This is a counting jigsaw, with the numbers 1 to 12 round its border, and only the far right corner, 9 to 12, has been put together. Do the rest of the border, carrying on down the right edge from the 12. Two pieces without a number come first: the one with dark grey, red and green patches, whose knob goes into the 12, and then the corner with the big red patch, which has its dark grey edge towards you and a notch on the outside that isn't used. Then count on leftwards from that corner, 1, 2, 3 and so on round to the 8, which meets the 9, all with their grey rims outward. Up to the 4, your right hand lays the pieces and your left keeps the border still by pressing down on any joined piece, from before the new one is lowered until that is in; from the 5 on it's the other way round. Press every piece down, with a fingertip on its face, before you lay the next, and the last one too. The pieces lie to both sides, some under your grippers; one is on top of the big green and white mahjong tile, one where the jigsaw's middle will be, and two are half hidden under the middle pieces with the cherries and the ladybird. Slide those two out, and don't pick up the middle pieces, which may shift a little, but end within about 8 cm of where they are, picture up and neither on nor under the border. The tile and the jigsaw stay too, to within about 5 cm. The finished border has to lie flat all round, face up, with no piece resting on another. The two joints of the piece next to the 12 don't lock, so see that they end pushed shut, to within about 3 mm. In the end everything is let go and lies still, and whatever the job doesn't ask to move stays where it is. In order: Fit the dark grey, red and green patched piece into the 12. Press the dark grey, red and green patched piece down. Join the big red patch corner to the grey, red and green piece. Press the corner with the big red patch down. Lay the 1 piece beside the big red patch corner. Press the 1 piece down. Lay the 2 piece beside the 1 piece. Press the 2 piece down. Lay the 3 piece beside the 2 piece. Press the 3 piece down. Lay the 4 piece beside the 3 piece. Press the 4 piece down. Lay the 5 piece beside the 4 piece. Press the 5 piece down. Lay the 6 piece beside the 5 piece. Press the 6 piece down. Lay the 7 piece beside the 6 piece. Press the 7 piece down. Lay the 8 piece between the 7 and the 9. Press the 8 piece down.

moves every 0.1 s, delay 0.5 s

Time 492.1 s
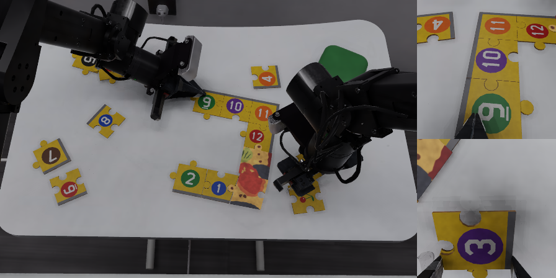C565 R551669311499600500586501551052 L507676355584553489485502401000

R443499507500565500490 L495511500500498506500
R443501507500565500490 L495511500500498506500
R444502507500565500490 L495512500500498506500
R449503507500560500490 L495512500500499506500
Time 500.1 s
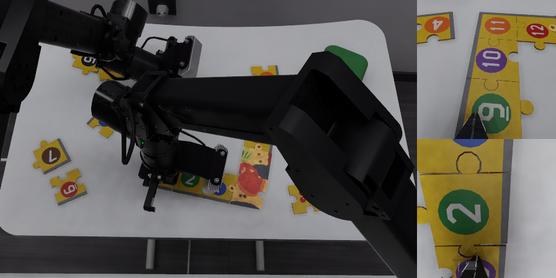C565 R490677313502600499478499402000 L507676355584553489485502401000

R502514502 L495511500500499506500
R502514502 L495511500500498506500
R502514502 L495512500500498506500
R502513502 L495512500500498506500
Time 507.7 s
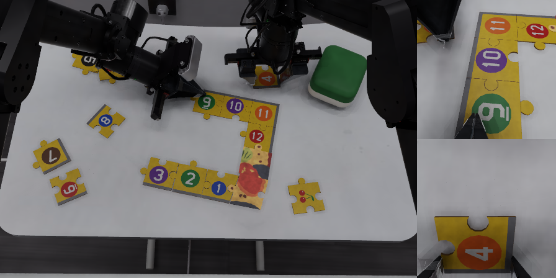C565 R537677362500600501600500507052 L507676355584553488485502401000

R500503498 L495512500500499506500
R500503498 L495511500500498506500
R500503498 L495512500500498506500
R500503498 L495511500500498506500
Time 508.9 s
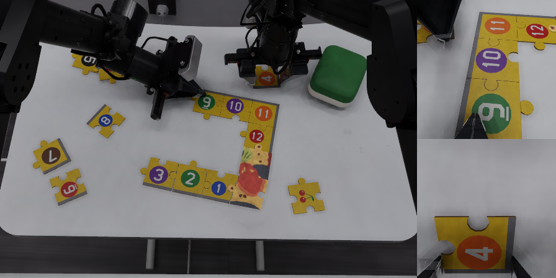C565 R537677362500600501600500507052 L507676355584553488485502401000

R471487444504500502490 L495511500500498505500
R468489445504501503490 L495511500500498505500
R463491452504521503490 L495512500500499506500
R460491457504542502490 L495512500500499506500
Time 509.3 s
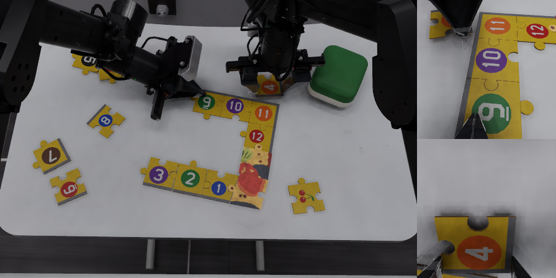C565 R538676357502600497600498507052 L507676355584553489485502401000

R453492465503556502490 L495511500500498506500
R450492470503560502490 L495511500500498506500
R444493480502561502490 L495512500500498506500
R441495485501562502490 L495512500500499506500
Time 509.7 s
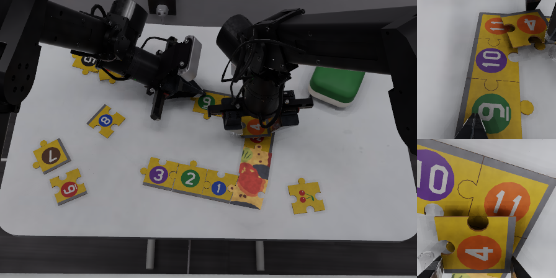C565 R529674332502600497600498505052 L507676355584553489485502401000

R436495493500562501490 L495511500500499506500
R433494498500562501490 L495511500500498506500
R437495502499557501490 L495512500500498506500
R442496503499552500490 L495511500500499506500
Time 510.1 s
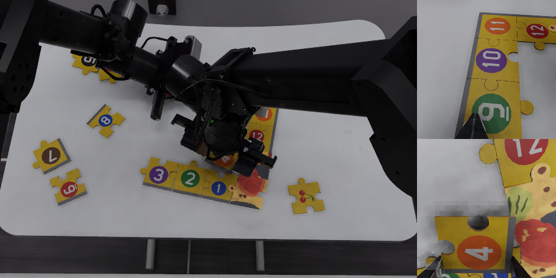C565 R511673318500600500584499446052 L507676355584553489485502401000

R460496502499538499490 L495511500500499506500
R476496499499526499490 L495511499500498506500
R493496501499513499490 L495512499500498506500
R501498504500506500490 L495512500500498506500
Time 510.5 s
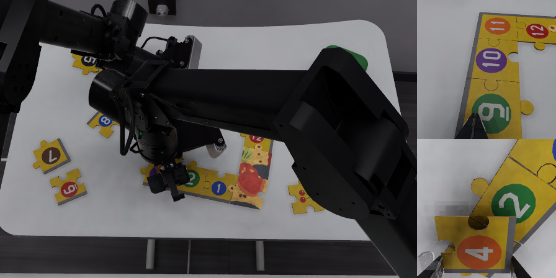C565 R489673315499600501534501406052 L507676355584553488485502401000

R503498504 L495512500500499506500
R500496504 L495512500500499506500
R497494503 L495511500500498506500
R497495502 L495511500500498506500
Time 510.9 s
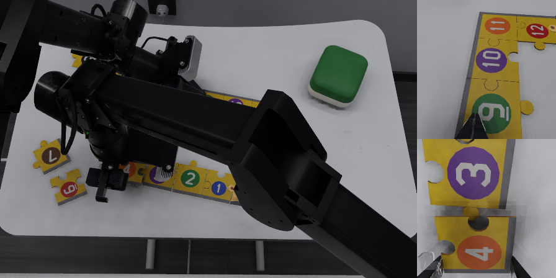C565 R470675316499600501483501401052 L507676355584553489485502401000

R498495501 L495512500500499506500
R498494501 L495511500500499506500
R498493501 L495512500500498506500
R498493501 L495512500500498505500
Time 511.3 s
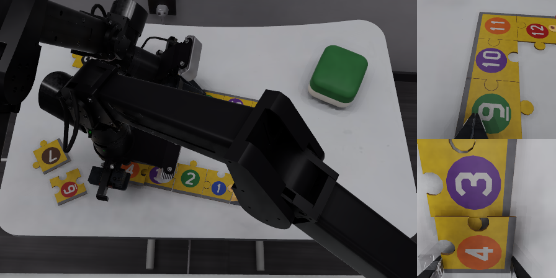C565 R472677317501600500480500402052 L507676355584553489485502401000

R498494501 L495511500500498506500
R498494501 L495511500500499506500
R499494501 L495512500500499506500
R499495501 L495512500500498506500
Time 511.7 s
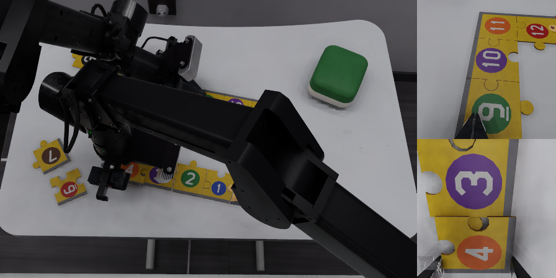C565 R471677317501600500480500402052 L507676355584553488485502401000

R499496501 L495511500500498506500
L495511500500498506500
L495512500500499506500
L495512500500499506500
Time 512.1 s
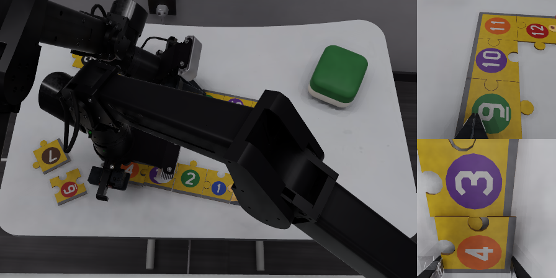C565 R471677317500600500480500402052 L507676355584553489485502401000

L495511500500498506500
L495511500500498506500
L495512500500498506500
L495512499500499506500
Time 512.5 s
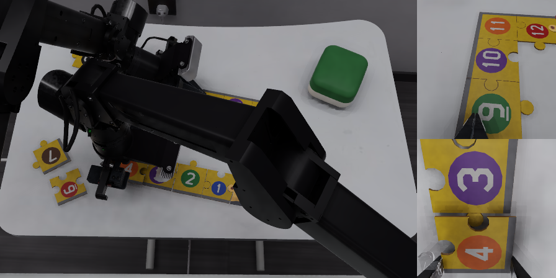C565 R471676317500600501480500402052 L507676355584553489485502401000

L495511500500499506500
R500500501 L495511500500499506500
R500501501 L495512500500498506500
R500501501 L495511500500498505500
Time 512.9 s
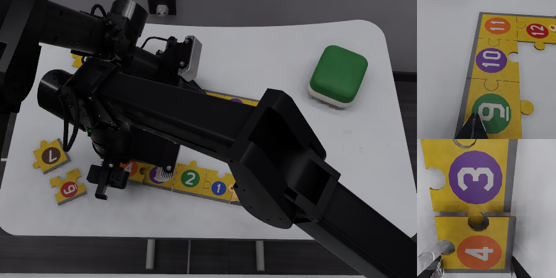C565 R471676317500600501480501402052 L507676355584553489485502401000

R500502501 L495511500500498505500
R500503501 L495511500500499506500
R501504501 L495511500500499506500
R501505500 L495511500500498506500
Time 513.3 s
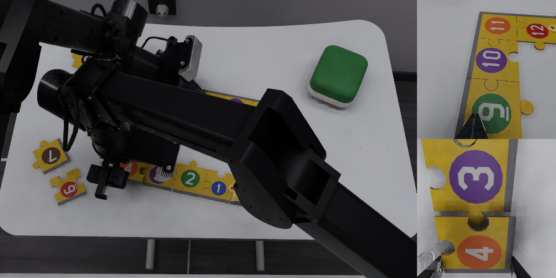C565 R471676318500600501480501402052 L507676355584553488485502401000

R501505500 L495512499500498505500
R501506499 L495511500500498506500
R502506499 L495511500500499506500
R502505499 L495512499499499506500
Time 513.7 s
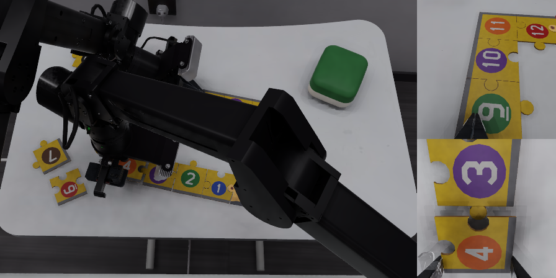C565 R471675318499600501480501402052 L507676355584553489485502401000

R501504500 L495511500499498506500
R500504500 L495511500500498506500
R500505500 L495512500500499505500
R500504500 L495512500500499505500
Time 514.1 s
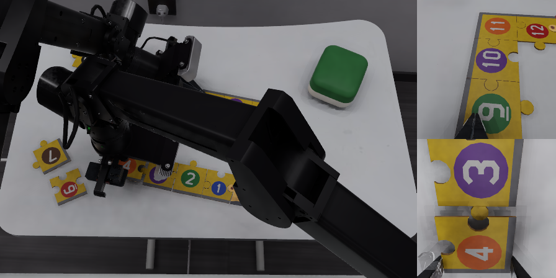C565 R470675319499600501479501402052 L507676355584553489485503401000

R500503500 L495511499500498506500
R500502499 L495511500500498506500
L495512500500498506500
L494512500500499506500
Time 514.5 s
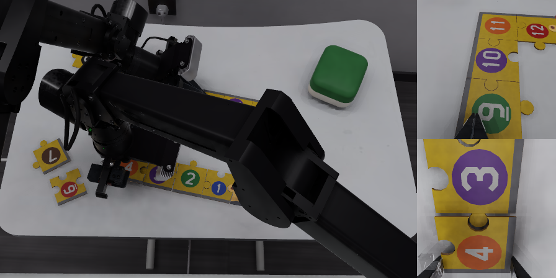C565 R471677318500600501480501402052 L507676355584553489485502401000

L495512500500499506500
L495512499499498506500
L495511500500498506500
L495511500500498506500
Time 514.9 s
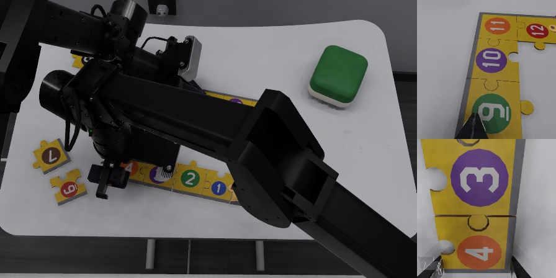C565 R471677318500600501480501402052 L507676355584553489485502401000

L495512500500499506500
L495512500500499506500
L495511500500498506500
L495511500500498506500
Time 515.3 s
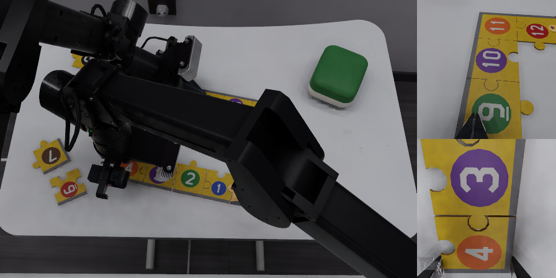C565 R471677318500600501480501402052 L507676355584553489485502401000

L495512500500498506500
L495512500500499506500
L495512500500499506500
R500499500500500500515 L495511500500498506500
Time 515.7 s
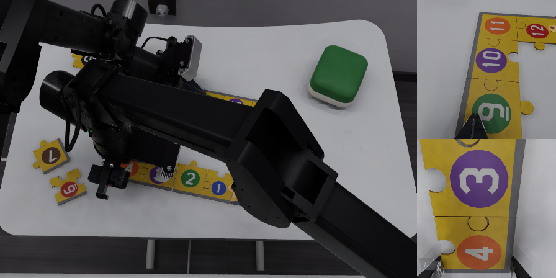C565 R471677318500600501480501402052 L507676355584553488485502401000

R500498500500500500515 L495511500500498506500
R500499500500500500511 L495512500500498506500
R500499500 L495511500500499506500
R500493500 L495511500500499506500
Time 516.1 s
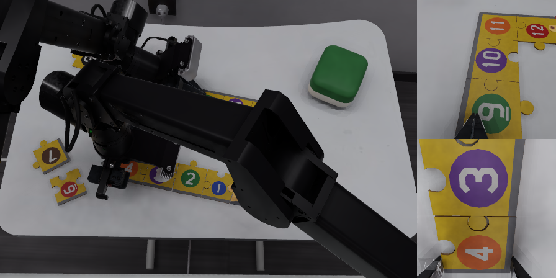C565 R471677318500600501480501402052 L507676355584553488485502401000

R500487500 L495512500500498506500
R504489499 L495511500500498505500
R509492498 L495511500500498506500
R511495498 L495511500500499506500
